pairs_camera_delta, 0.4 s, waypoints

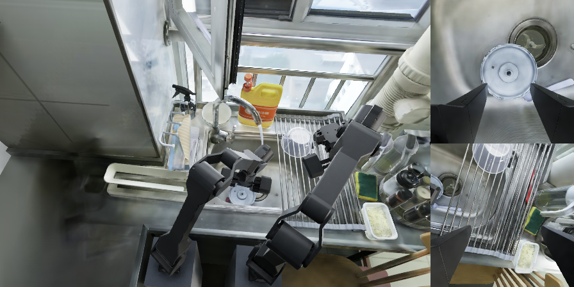R 345 53 753, 23 25 94, 92 -37 -12, 86. L 110 169 1019, 0 44 90, 97 22 -11, 51. Camera 875, 1 -55 -84

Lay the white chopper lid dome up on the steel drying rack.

R: rotation rx=-0.1 ry=-0.1 rz=+0.0 grip=+1 | L: position x=+5 y=+14 z=+28 rotation rx=-2.9 ry=-0.4 rz=+1.5 grip=+1
